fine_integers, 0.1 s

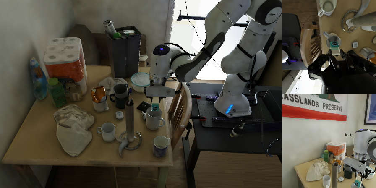R 459 131 208, 0 -14 -99, 100 0 0, 40. Camera 529 982 1000, 1 -75 -66, -100 -3 2
45860,13121,20799,21479,21464,-1548,3999

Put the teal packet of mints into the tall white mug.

45869,13098,20804,21471,21455,-1556,36
